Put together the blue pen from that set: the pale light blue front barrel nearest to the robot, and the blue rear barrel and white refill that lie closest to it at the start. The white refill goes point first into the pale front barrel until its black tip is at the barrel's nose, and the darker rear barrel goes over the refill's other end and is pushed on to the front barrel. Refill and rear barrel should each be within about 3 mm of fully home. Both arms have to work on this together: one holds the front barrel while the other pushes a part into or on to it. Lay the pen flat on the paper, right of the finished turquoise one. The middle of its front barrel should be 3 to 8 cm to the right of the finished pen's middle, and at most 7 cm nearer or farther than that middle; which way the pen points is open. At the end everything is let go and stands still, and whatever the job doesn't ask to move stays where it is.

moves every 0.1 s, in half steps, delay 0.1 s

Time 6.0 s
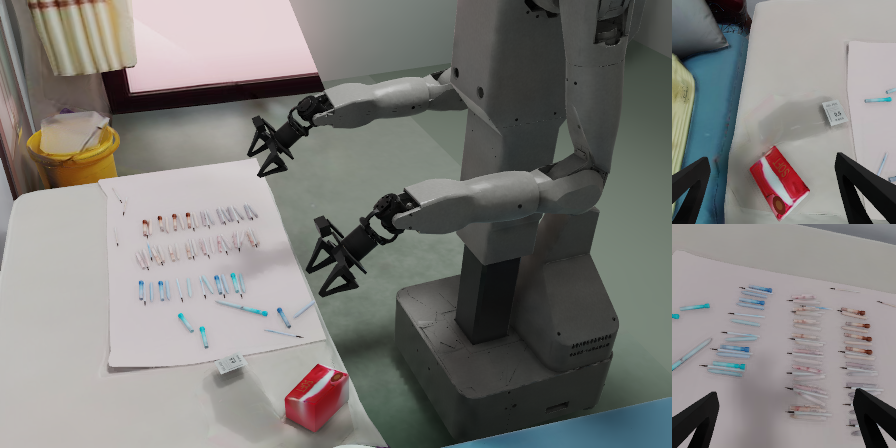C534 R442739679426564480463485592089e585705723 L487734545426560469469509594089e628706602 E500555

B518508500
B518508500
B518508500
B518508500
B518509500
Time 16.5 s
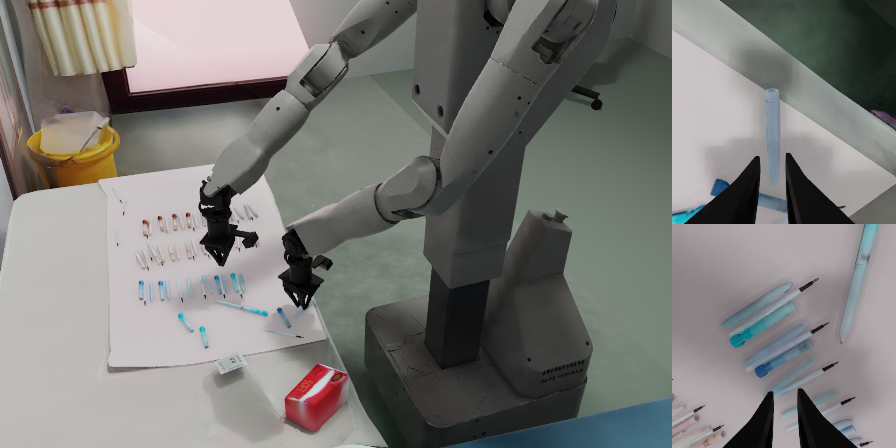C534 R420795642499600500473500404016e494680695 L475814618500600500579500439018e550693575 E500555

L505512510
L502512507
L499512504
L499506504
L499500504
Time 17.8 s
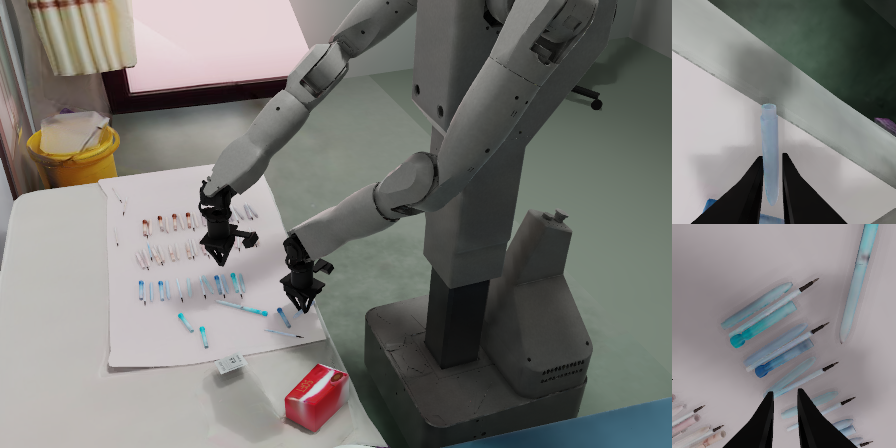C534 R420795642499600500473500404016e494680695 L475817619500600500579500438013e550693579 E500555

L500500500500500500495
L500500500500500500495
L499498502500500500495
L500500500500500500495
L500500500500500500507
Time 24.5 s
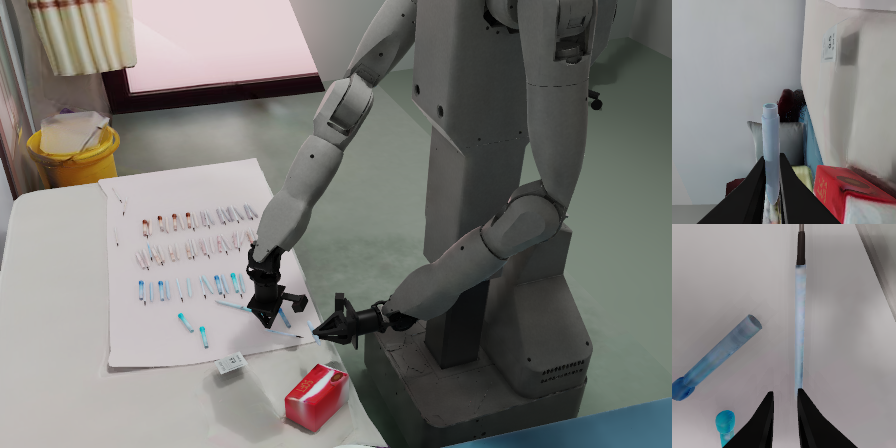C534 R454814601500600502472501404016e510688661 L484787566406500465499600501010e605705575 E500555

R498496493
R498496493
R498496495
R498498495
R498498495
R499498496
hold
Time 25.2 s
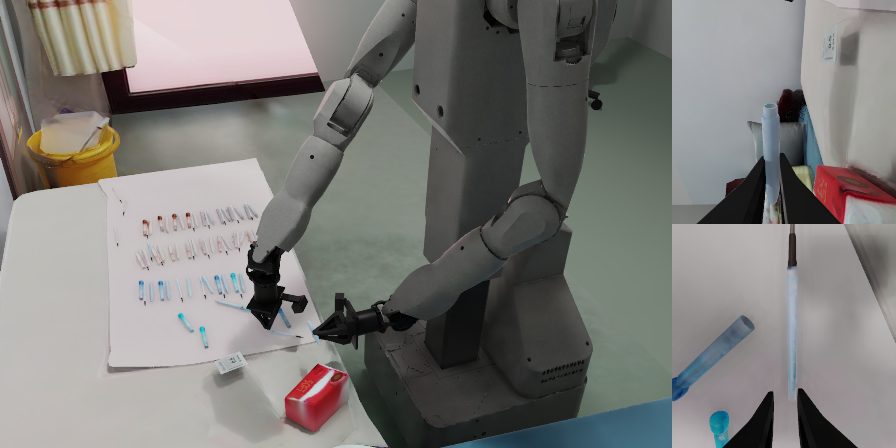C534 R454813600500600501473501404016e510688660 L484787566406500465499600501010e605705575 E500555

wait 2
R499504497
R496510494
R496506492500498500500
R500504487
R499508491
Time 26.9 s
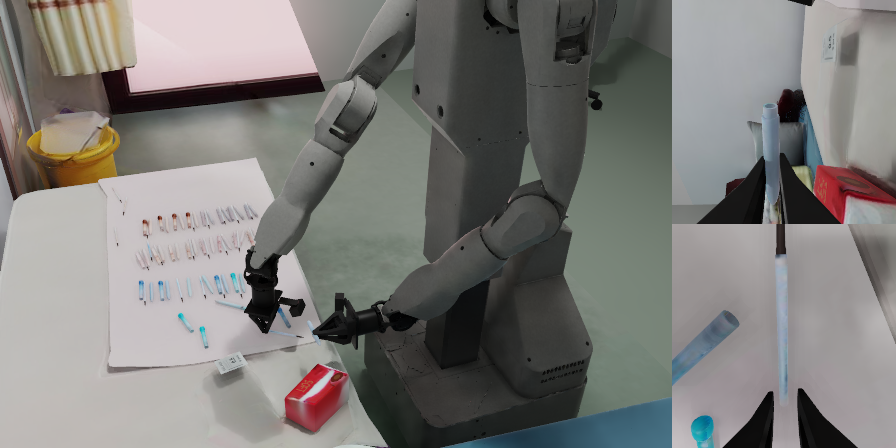C534 R452816599499600500474500403016e512684649 L484787566406500465499600501010e605705575 E500555

R504498495
hold
hold
R501502503
hold
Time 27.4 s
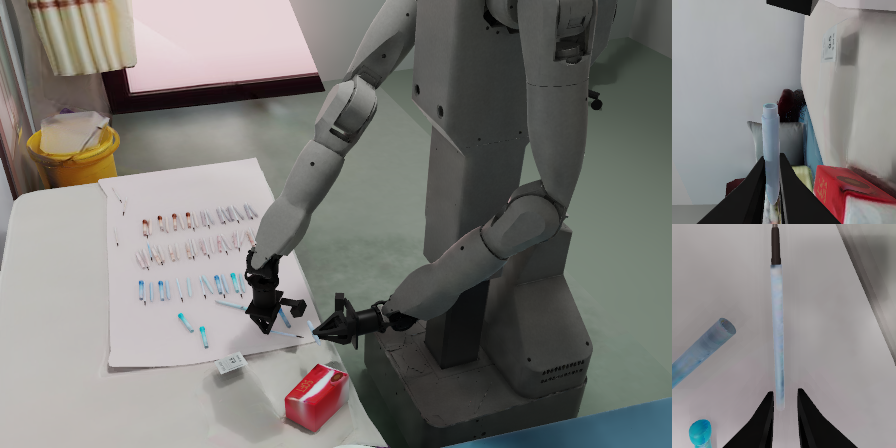C534 R453816599499600500474500403016e512685649 L484787566406500465499600501010e605705575 E500555

hold
R501498496
hold
hold
hold
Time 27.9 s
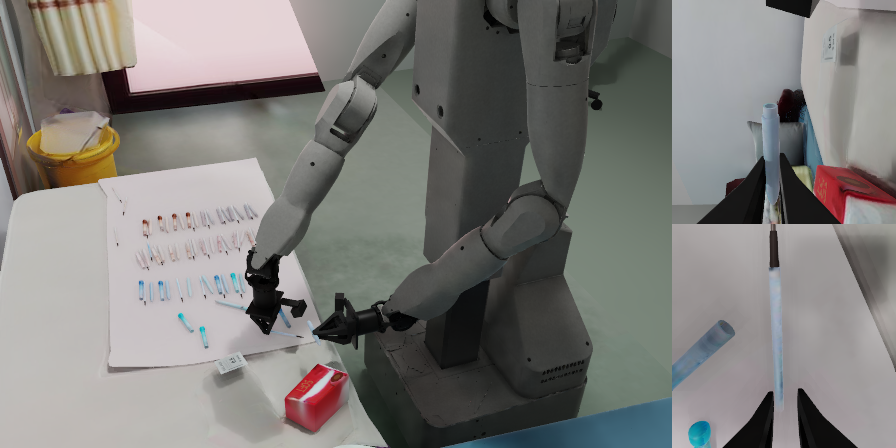C534 R453816598500600500474500403016e512685649 L484787566406500465499600501010e605705575 E500555

hold
hold
hold
R497500501500500500495
R499500502500500500495
R498498499500500500495e497502508
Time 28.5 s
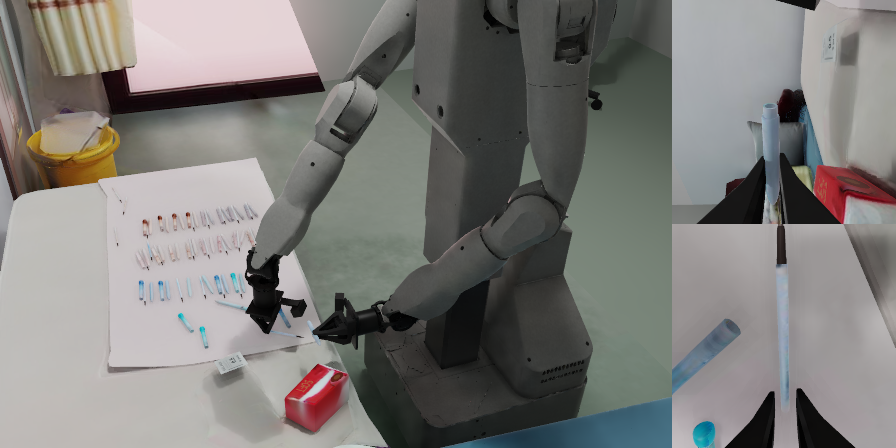C534 R453816599500600500474500403013e512685649 L484787566406500465499600501010e605705575 E500555

R499498497499500502495
R496498501499500502495
R499500504500500500495e503500499
R503502503e504500495
R511504498
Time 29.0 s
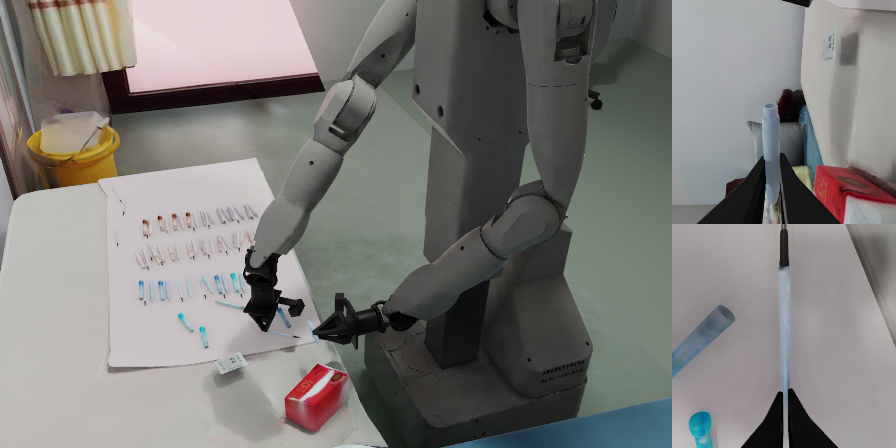C534 R451815599498600500474500404003e511685650 L484787566406500465499600501010e605705575 E500555

R507500492
R508502495498500499508
R508500496
R504502499
R498502506e503498492
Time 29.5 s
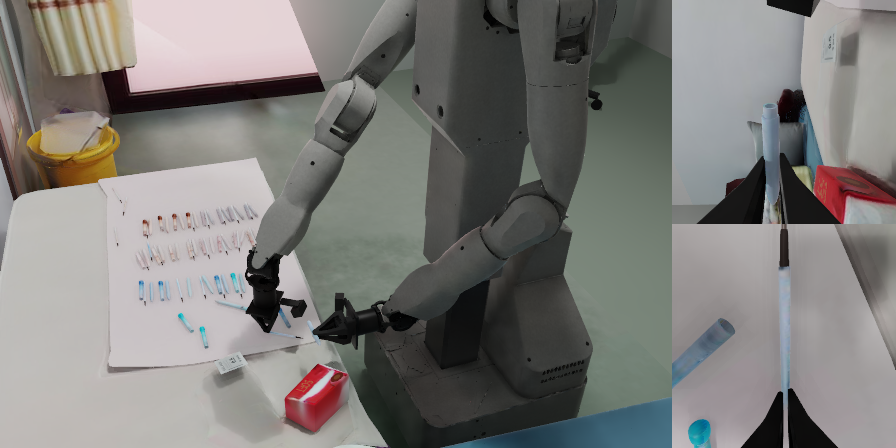C534 R453816598499600499474499403003e511685651 L484787566406500465499600501010e605705575 E500555

R495500507
R501502504
Re499496496
hold
hold
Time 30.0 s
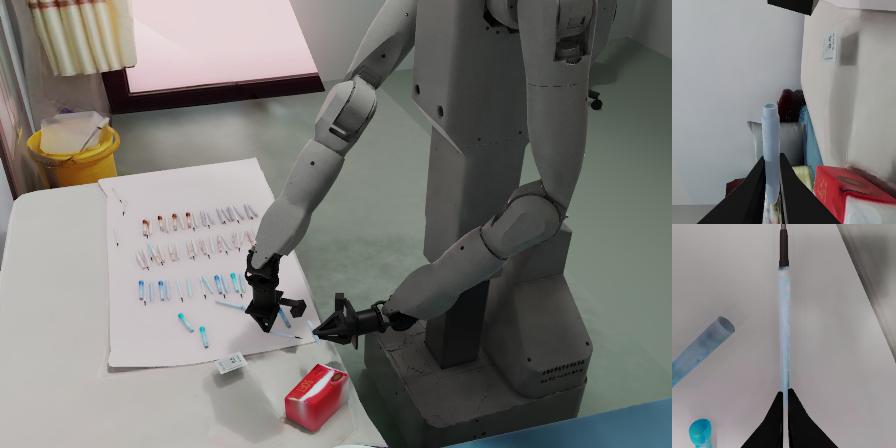C534 R453816598499600500474499404003e512685650 L484787566406500465499600501010e605705575 E500555

hold
hold
hold
R502476501
R504452501
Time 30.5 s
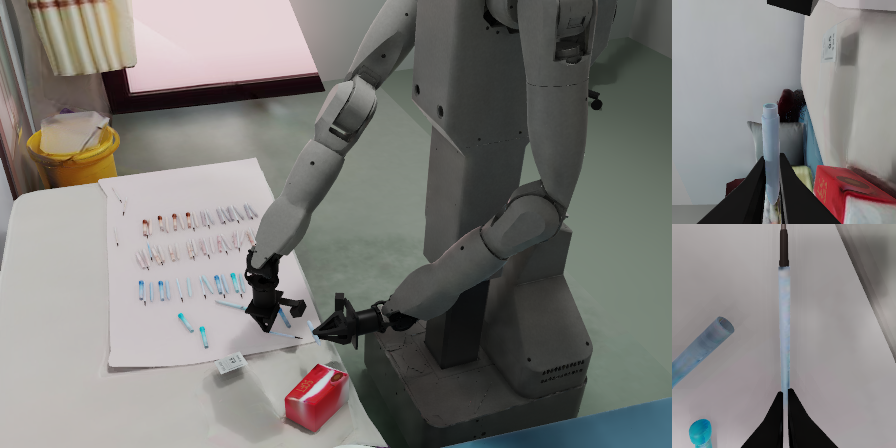C534 R453815598499600500474500403003e511685652 L484787566406500465499600501010e605705575 E500555

R507446511501516496500e476522617
R504446525506532496500e485516594
R507454522506538496500
R515464516506536494500
R524466509505536493500
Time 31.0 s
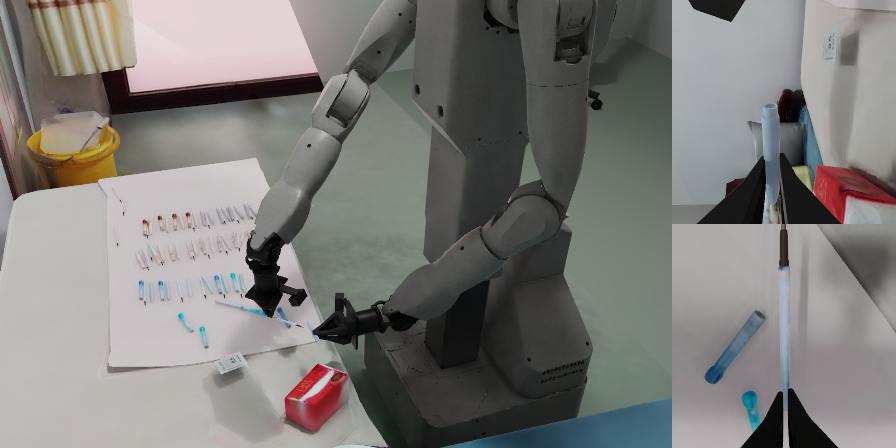C534 R456805603503600505454506411003e509690671 L484787566406500465499600501010e605705575 E500555

R523464506505536493500
R520464509505538493500
R516466514506538494500
R517466517506538494500
R520466514506536494500
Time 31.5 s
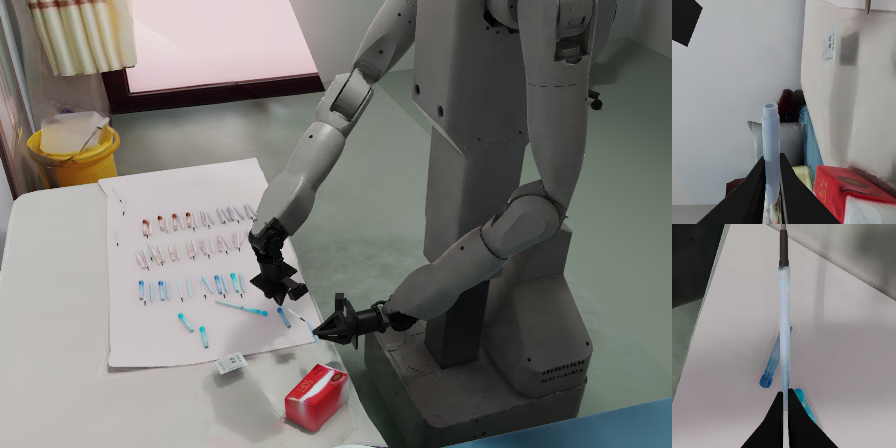C534 R462798606512599508428514432003e512692679 L484787566406500465499600501010e605705575 E500555

R521466512506536494500
R519466511506538496500
R518466509506538496500
R519468507505536493500
R514478497501520496500
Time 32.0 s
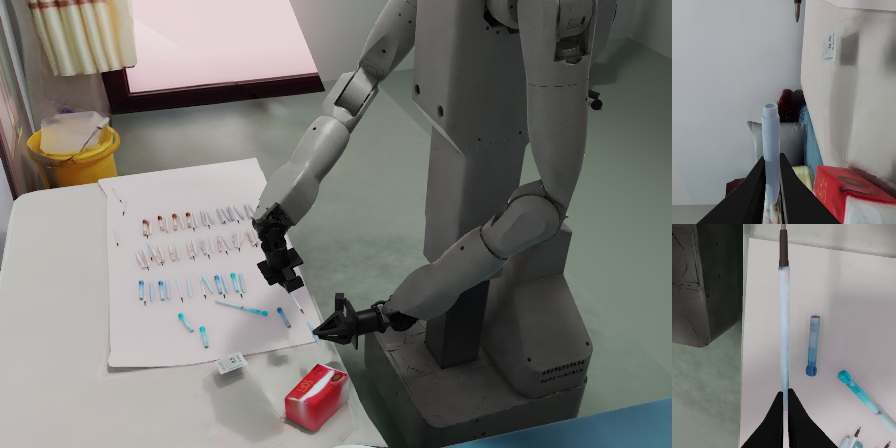C534 R468790610520598509411522461003e515694686 L484787566406500465499600501010e605705575 E500555

R507488488
R502490484
R501490481
R502490477
R502490477
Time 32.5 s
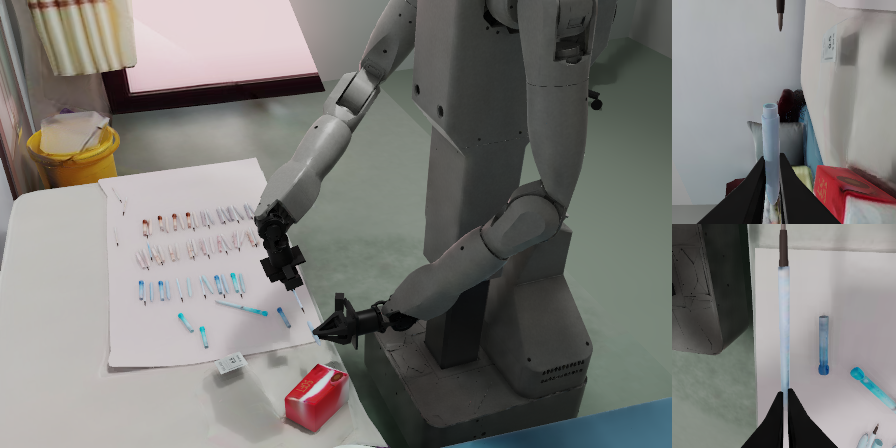C534 R470789609522597509409523466003e516695687 L484787566406500465499600501010e605705575 E500555

R500492483
R496492488
R495492492
R495492492
R495492492
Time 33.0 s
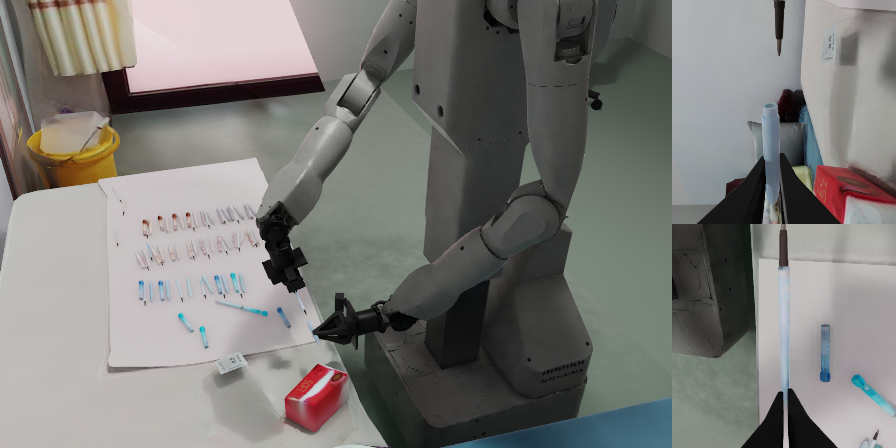C534 R471789607522597508409524466003e516695686 L484787566406500465499600501010e605705575 E500555

R495490492
R496492492
R497496497
R499498497500500500508
hold
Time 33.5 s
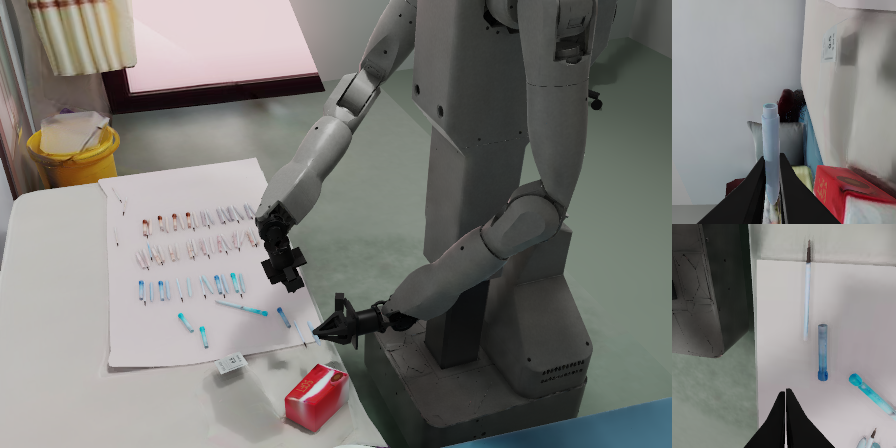C534 R471788607522597508409523466001e516695685 L484787566406500465499600501010e605705575 E500555

R500500500
R500500500
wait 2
R502528501497500509517
R503556503493500519517
R512574507492498521510
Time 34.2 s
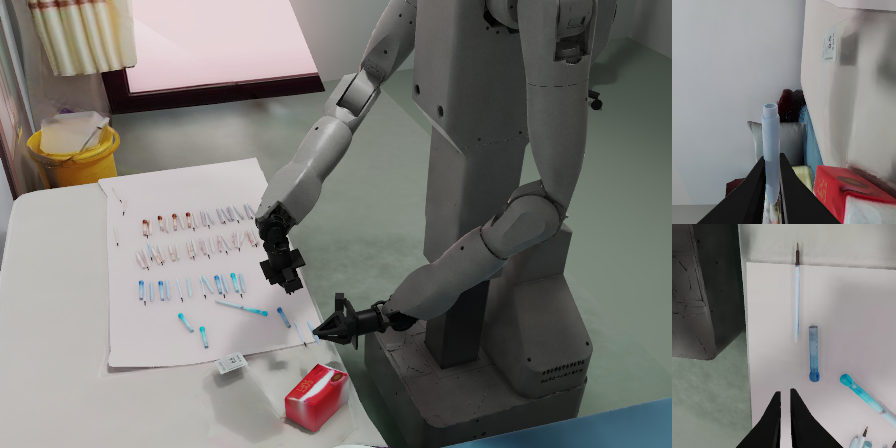C534 R468790606516599506407517466011e517695685 L484787566406500465499600501010e605705575 E500555

R526574511495498515500
R519550507496498511500
R509536503497498509500
R498530499497498509500
R499526497495500507500
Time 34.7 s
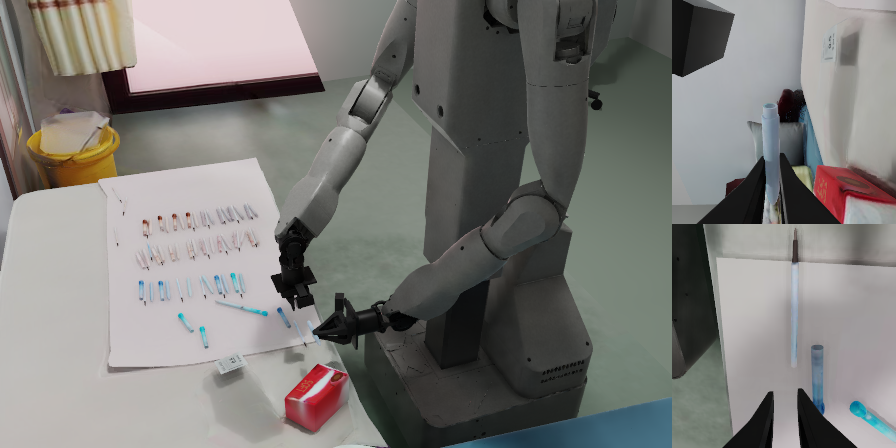C534 R472804608503600502406504465016e525699685 L484787566406500465499600501010e605705575 E500555

R504524501496500505500
R508518503
R508516503
R501516498
R499516497
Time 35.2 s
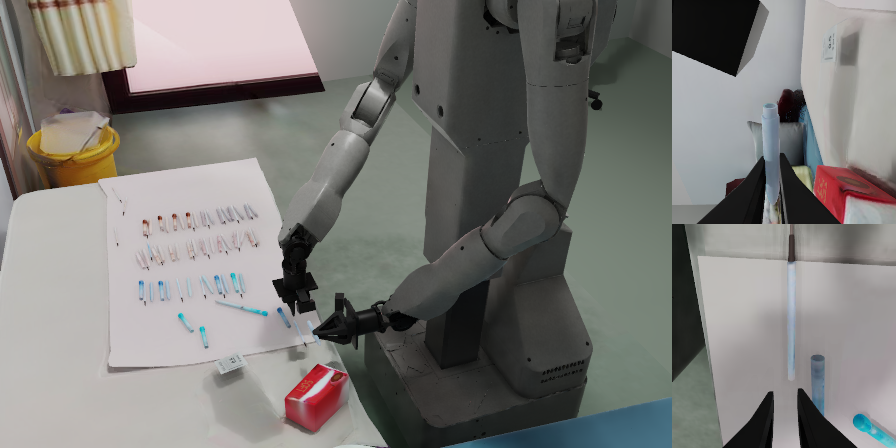C534 R472809608500600501406500465016e527699683 L484787566406500465499600501010e605705575 E500555

R501516498
R497512497
R496506499
R497500497
R496498499
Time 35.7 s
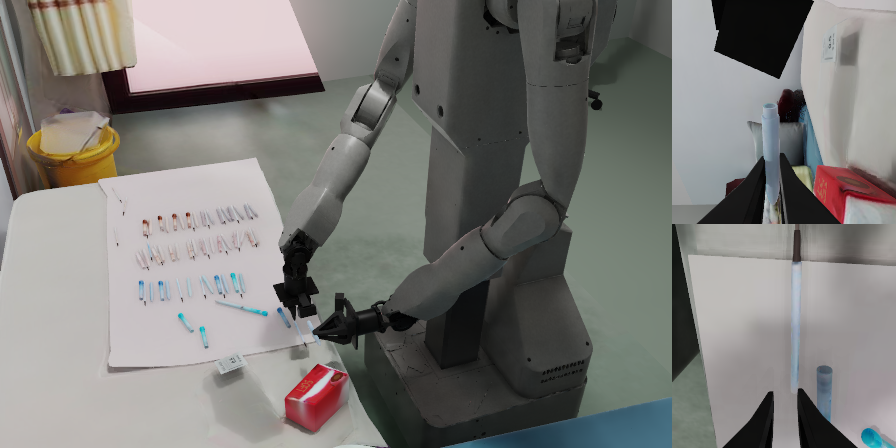C534 R472812608500600501406501465016e527699681 L484787566406500465499600501010e605705575 E500555

hold
hold
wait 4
R498504499
R496506499
R496506499
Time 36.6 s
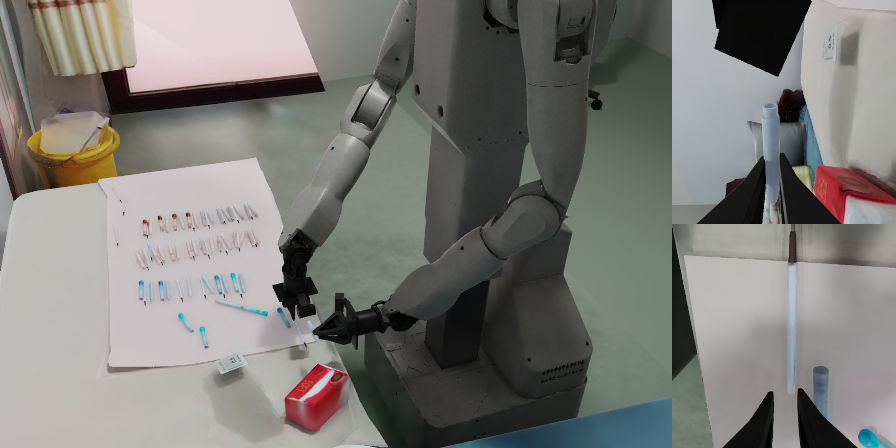C534 R471812608500600501407500464016e527699680 L484787566406500465499600501010e605705575 E500555

R499506496
R499510496
R501512496
R503514499
R503514497
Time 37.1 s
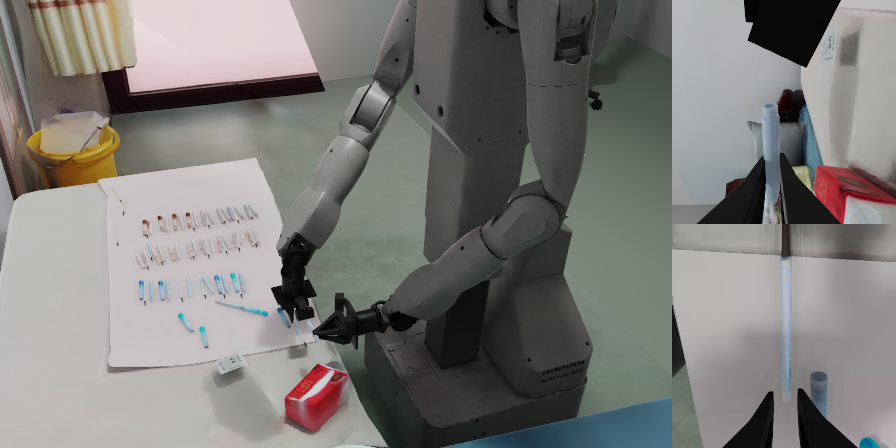C534 R471815608500600501407500464016e527699678 L484787566406500465499600501010e605705575 E500555

R501508496
R501502496
R501500496
R501500496
R501500496
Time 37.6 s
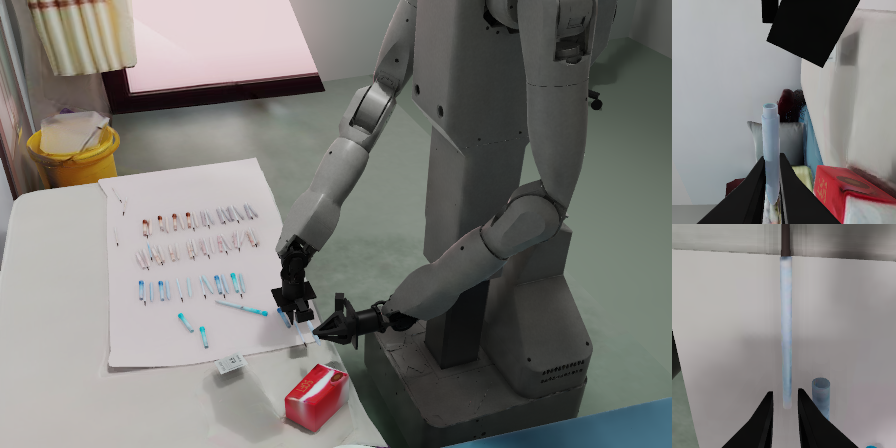C534 R471816608500600501406501465016e526699676 L484787566406500465499600501010e605705575 E500555

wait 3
R501502496
R502504494
R500504494499498502495
R500502494499498502495
R501502496499500502495
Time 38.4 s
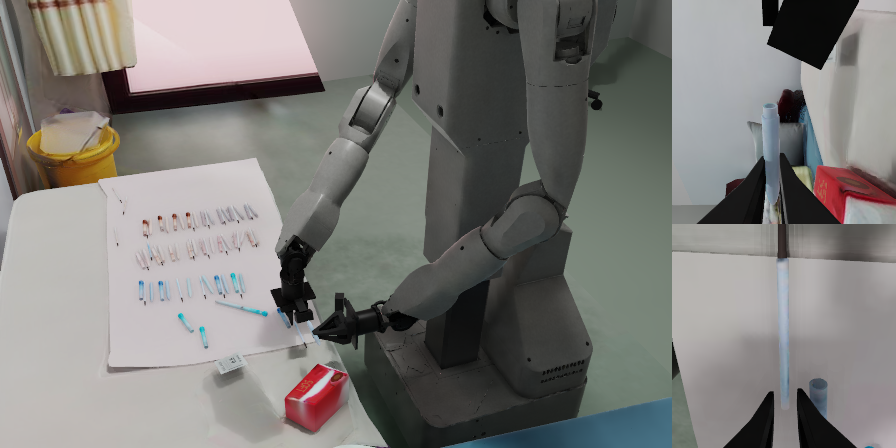C534 R470816608500600501406501465014e526699675 L484787566406500465499600501010e605705575 E500555

R500502500499500502495
R501500498499500502495
R503502499500500500495
R504502501502500501495
hold
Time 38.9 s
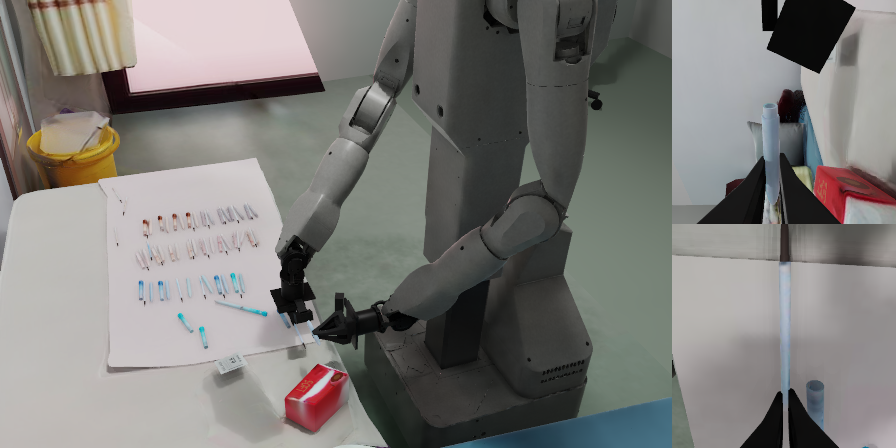C534 R470816607499600500406500465004e526699675 L484787566406500465499600501010e605705575 E500555

hold
hold
R502502501500500500508
hold
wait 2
R500482506
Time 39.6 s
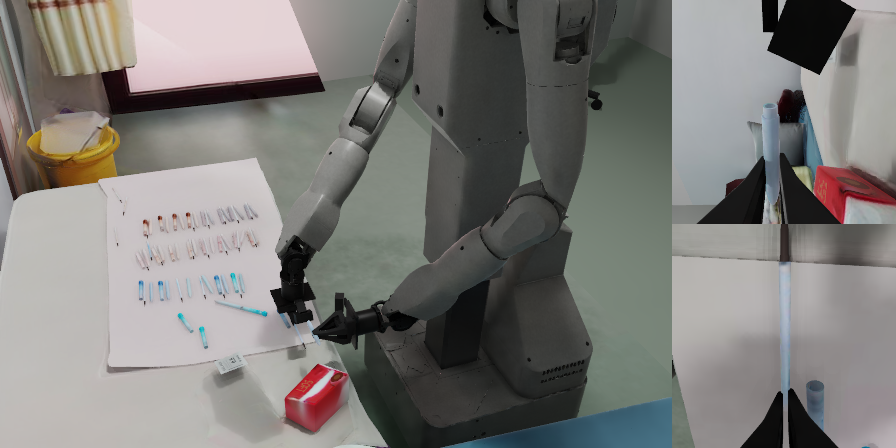C534 R470816607499600500406499465003e526699676 L484787566406500465499600501010e605705575 E500555

R498462510
R496442516503500492500
R489434526507500486500
R481424523511502483500
R474414514509502482500
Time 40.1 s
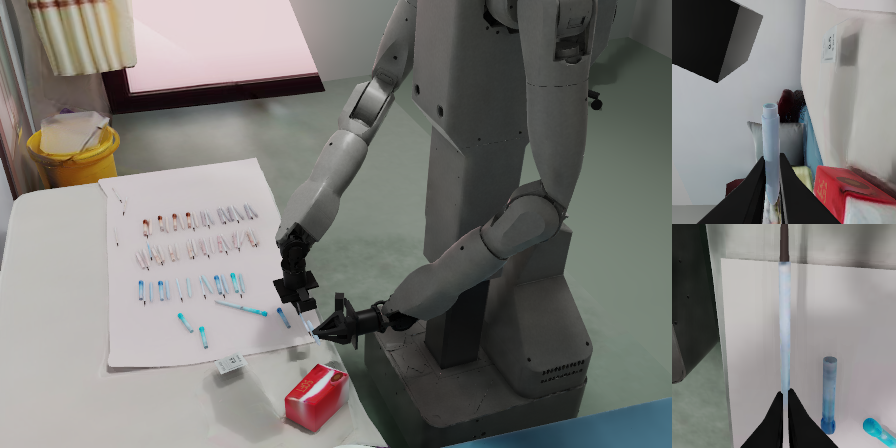C534 R473806609508600503407508464004e525698683 L484787566406500465499600501010e605705575 E500555

R475412506507502481500
R481416506509502480500
R489448500507502488500
R489476494
R498490493
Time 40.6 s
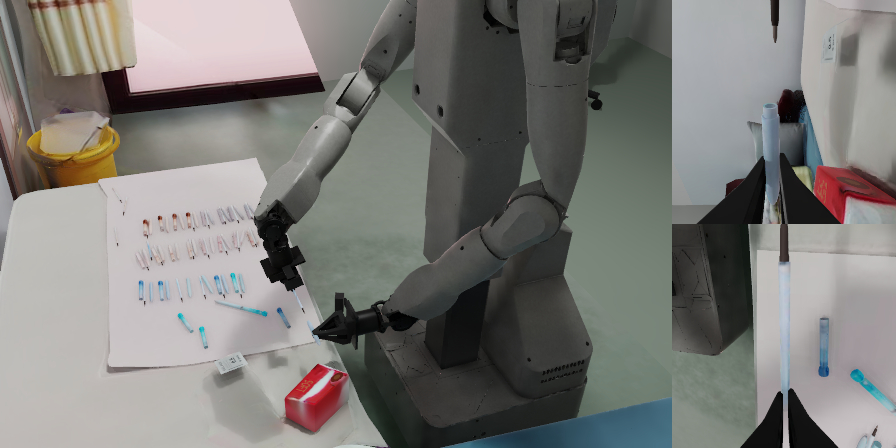C534 R470789609522597508409523466004e516695686 L484787566406500465499600501010e605705575 E500555

R506496494
R506496489
R505496487
R503496492
R501496498
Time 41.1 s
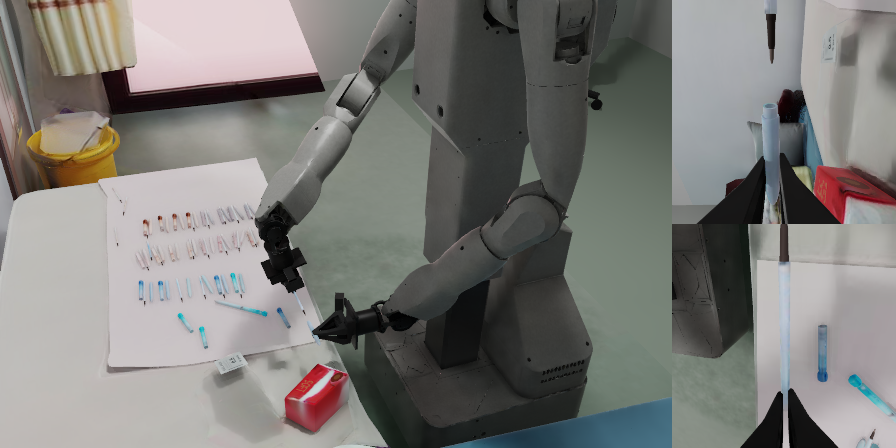C534 R471789606522597508409523466004e516695685 L484787566406500465499600501010e605705575 E500555

R497496503
R497496503
R497496503
R497496503
R499496502
hold
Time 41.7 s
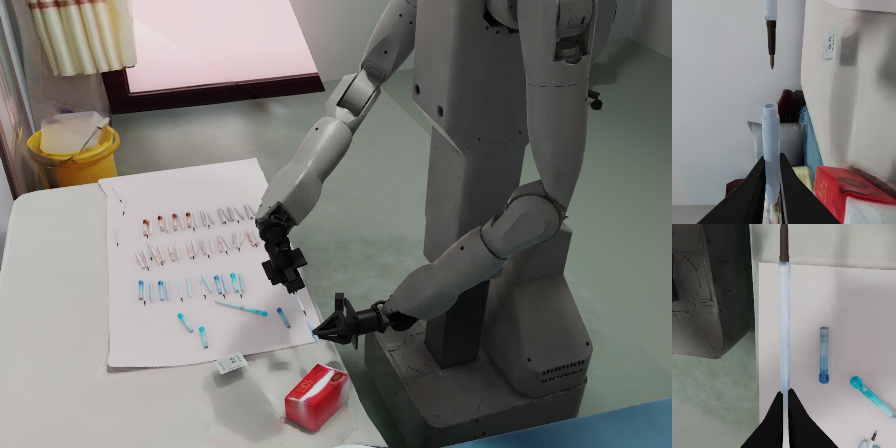C534 R471789606522597508409524466004e516695684 L484787566406500465499600501010e605705575 E500555

hold
R499498496
R502498490
R503498486
R504498482
R506498483
R506498483
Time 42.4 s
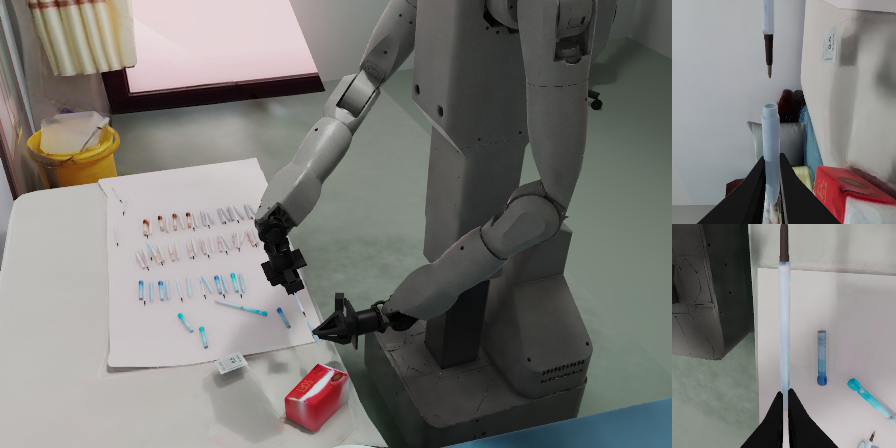C534 R471788604522597508409524467004e516695683 L484787566406500465499600501010e605705575 E500555

R503498491
R502500494
hold
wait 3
R503498492
R504498489
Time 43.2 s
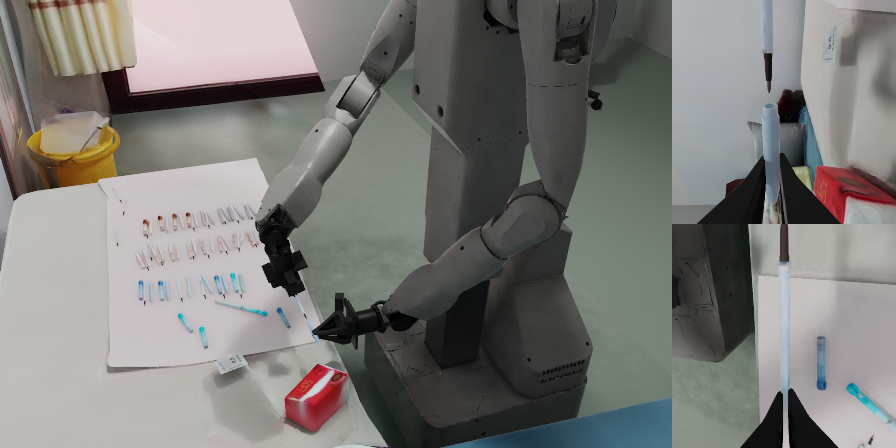C534 R472788603522597508409524467004e516695681 L484787566406500465499600501010e605705575 E500555

R505500485
R506500483
R507500486
R505500485
R505500487
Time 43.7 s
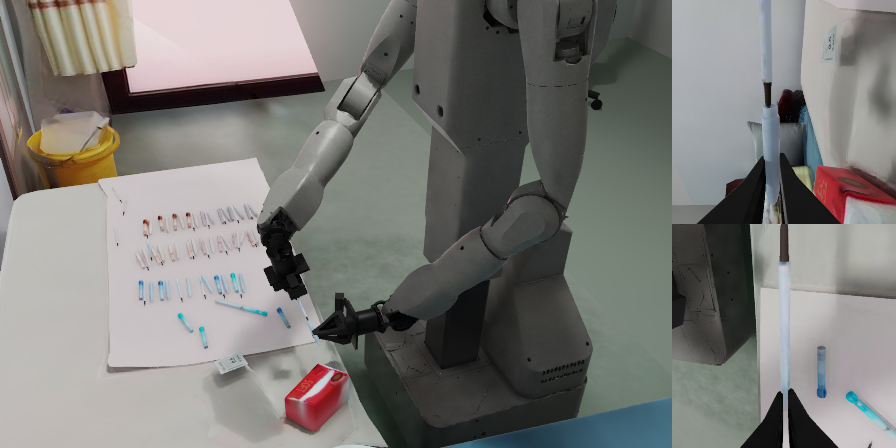C534 R473788599523597508409524466004e516695679 L484787566406500465499600501010e605705575 E500555

R505498487
R503498491
R501500496e509504493
Re508504495
hold
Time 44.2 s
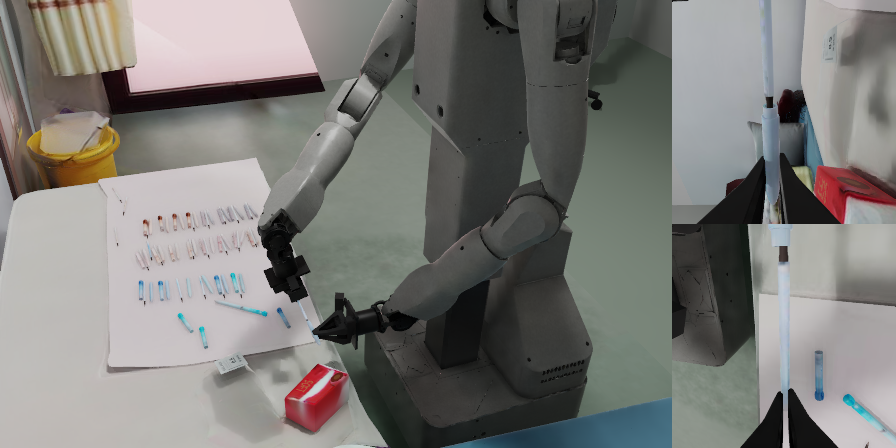C534 R473787598522597509409524467004e517695677 L484787566406499465499600501010e605705575 E500555

hold
hold
R503502492
R507502488
R508500479
R508498477
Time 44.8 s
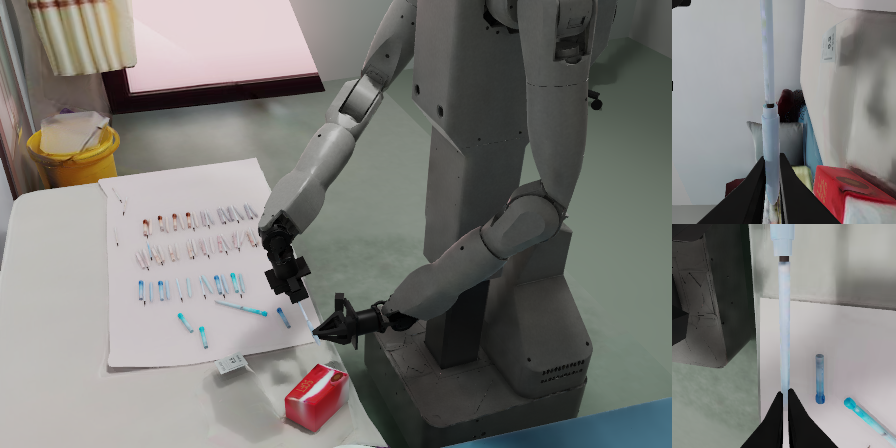C534 R474788596522597509409524467003e518695675 L484787566406500465500600501010e605705575 E500555

R511498474
R511498474
R512498472
R513498471
R512498472
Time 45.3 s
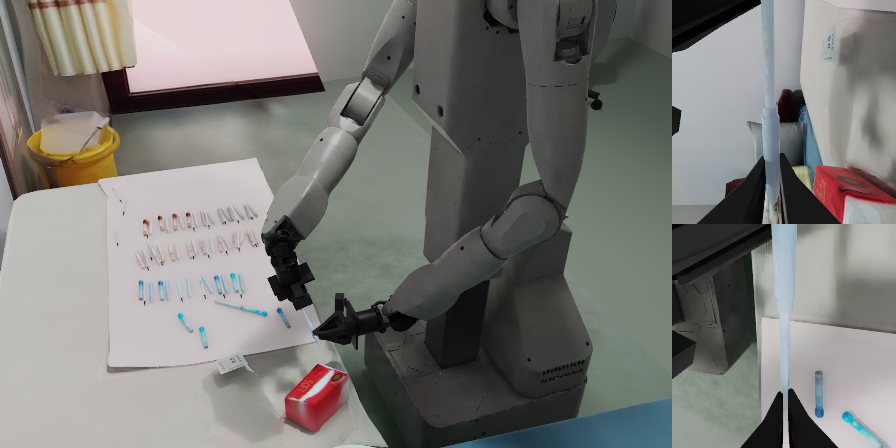C534 R477788590522597508409524466003e519695670 L484787566406500465500600501010e605705575 E500555

R512498472e515500471
R512498472e515500469
R512498468
R508498479
R507498486
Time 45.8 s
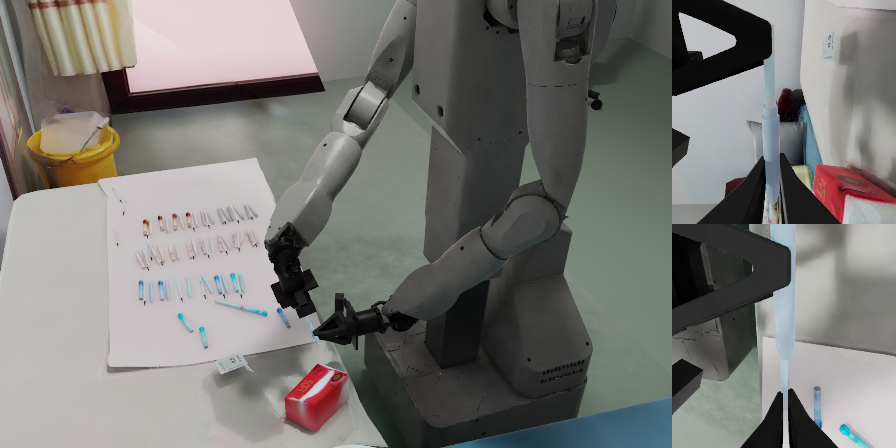C534 R479788584522597508409524466003e521694664 L485788565406500465500600501010e605705575 E500555

R507498488
R503498492
R506498489
R505498487
R506498489
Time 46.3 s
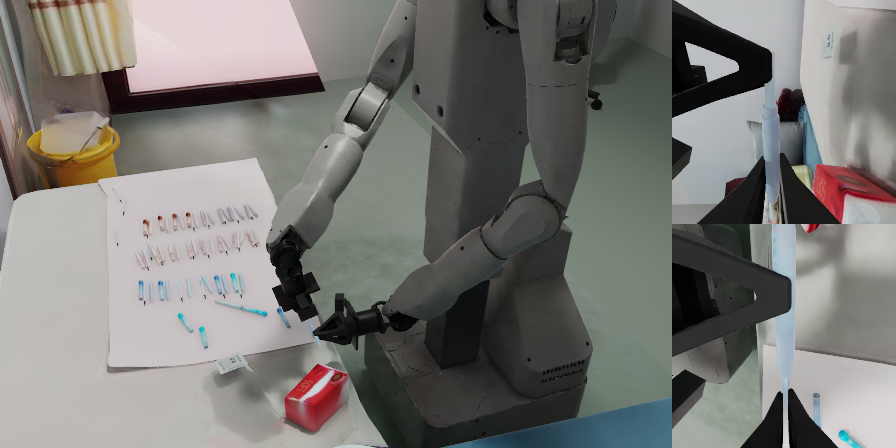C534 R480788582522597508409524466003e521694662 L485788565406500465500600501010e605705575 E500555

R507496488
R507498486
R507496486
R504496489
R503496492 L497498503
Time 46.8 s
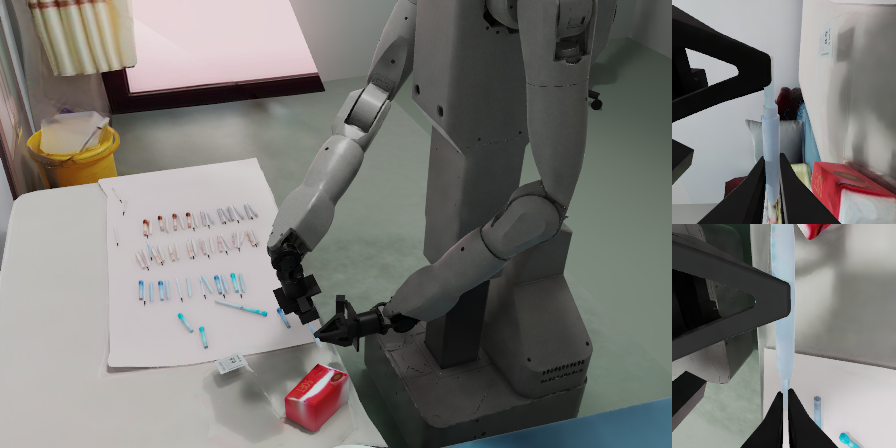C534 R480789581522597509409524467003e522694660 L485788564406501465500600501010e605705575 E500555

R503496492 L497498503
R503496492 L499498504
R503496492
R502496494 L499498502
R502496494 L497498503
R502496494 L499498504
R502496494
R501496496
R501498496
R501498496
R503498497
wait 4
R499498502
R498498506
R498500506
R500502506
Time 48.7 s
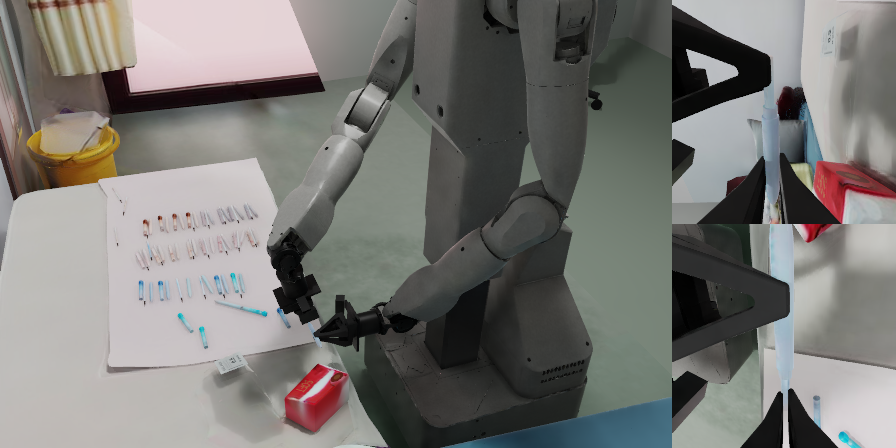C534 R480788580522597509409524467003e521693660 L485788564407500464500600500010e605705575 E500555

R501502504500500500517
R501502504500500500517
R495504509502500501511 L501502492
R491510520 L504502476499494497500
R491510520 L506502479
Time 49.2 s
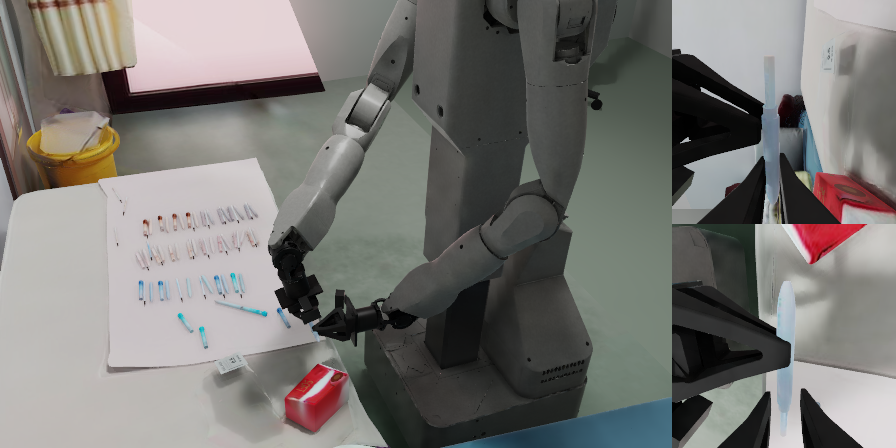C534 R482787577523597507409524466020e522693659 L484787568406500467499600501010e605705576 E500555

R495506515 L504502482
R495504509 L506504489
R492498516 L501502496
R490492526
R475502551498498506500
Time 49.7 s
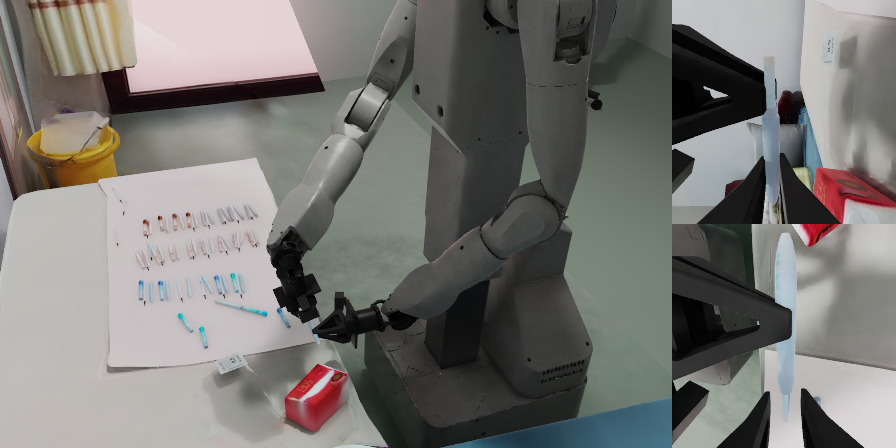C534 R480787580522597508409524466020e521694662 L484787566406500466500600501010e605705575 E500555

R468518569497496509500
R475522563499498508500
R476528561499498508500
R471528556495496513500
R469530557495494515500
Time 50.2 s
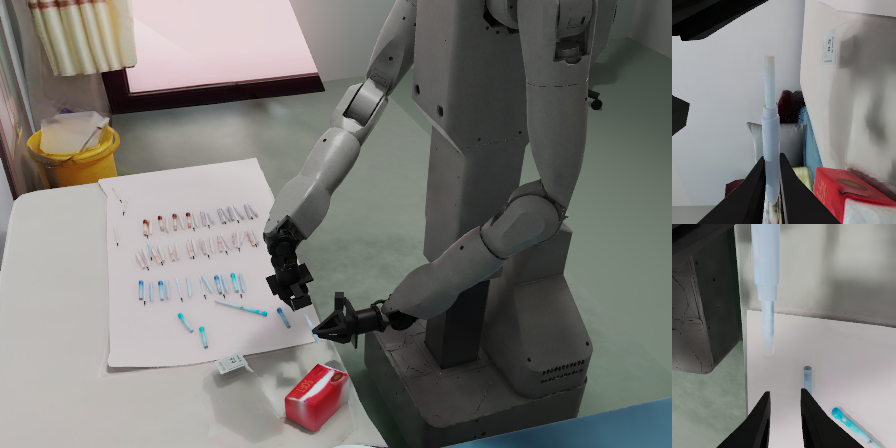C534 R473791594515599506408516463020e521696674 L484787566406500466500600501010e605705575 E500555

R484524543497496508500
R481526546497498508500
R473528550496496511500
R471530556495496513500
R484522545497498508500
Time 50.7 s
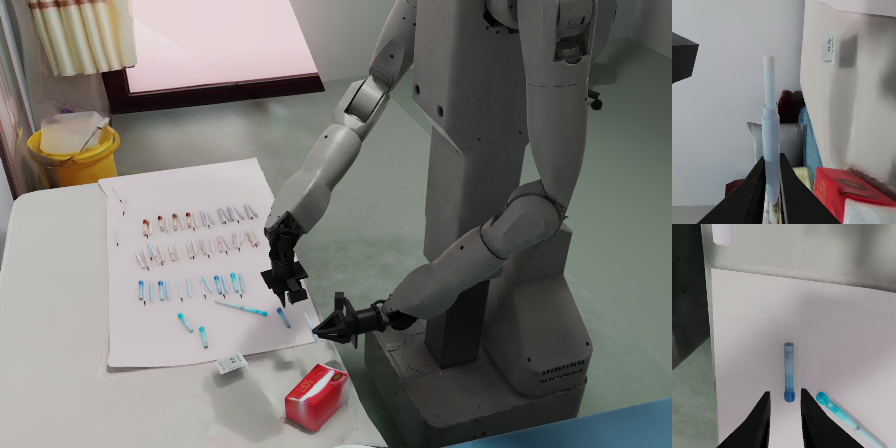C534 R466797604504600501409504458020e522698682 L484787566406500465500600501010e605705575 E500555

R491532531
R494538517499498502500
R499536504
R497528501499500502500
R499520497
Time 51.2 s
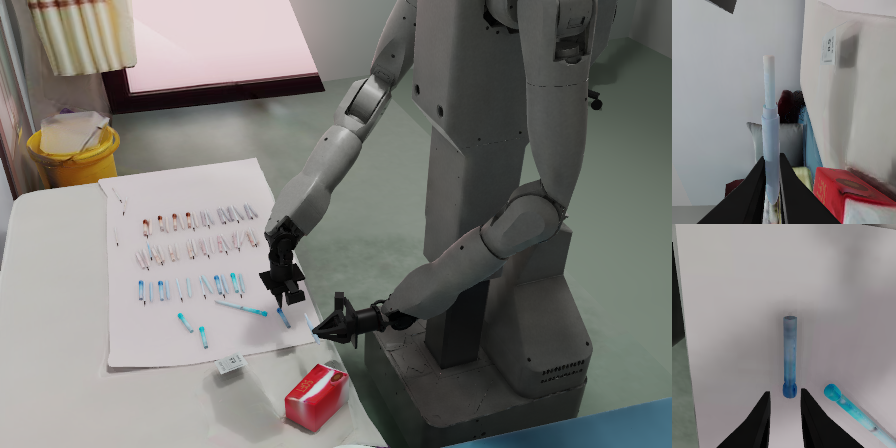C534 R464806612500600502410501457020e523698684 L484787566406500465500600501010e605705575 E500555

R499516496
R500514494
R498512493
R499510491
R499512491
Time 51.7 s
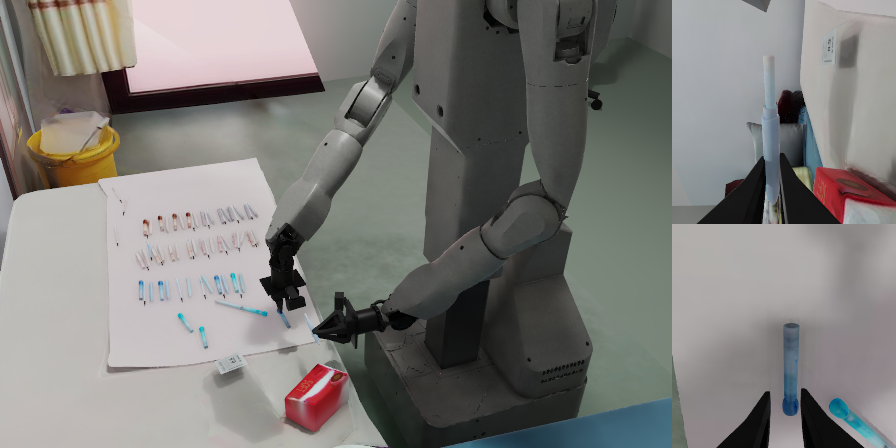C534 R463810612500600502410501457020e524698681 L484787566406500465500600501010e605705575 E500555

R500512494
R500506494
R500500494
R498496493
R498496493
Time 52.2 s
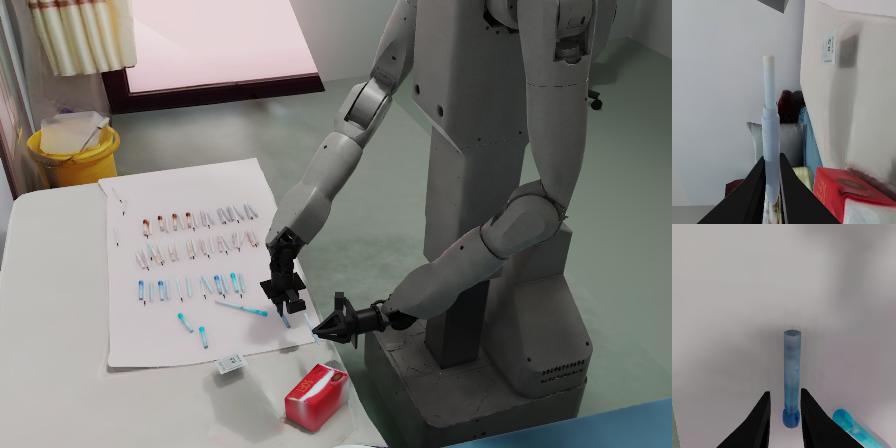C534 R464812612500600502410501457020e524698679 L484787566406500465500600501010e605705575 E500555

R500498494
R499498496
R499498496
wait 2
R499502497
R497504497
R498508495
